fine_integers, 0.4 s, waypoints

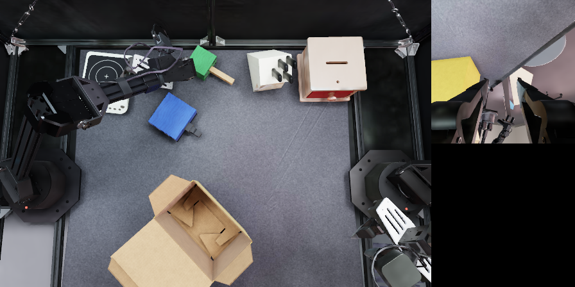R -120 -305 230, -28 38 -88, -81 -58 0, 34. L 310 256 26, 8 83 -55, 6 55 83, 35. Camera -3 -1 857, 14 0 -99, 0 -100 0
-12003,-30455,22979,-25374,13007,6402,3376,31046,25605,2592,1413,27254,14624,3500

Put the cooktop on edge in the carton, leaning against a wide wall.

-11996,-30465,22956,-25366,13011,6390,3368,31532,26553,6259,1279,28720,10938,0
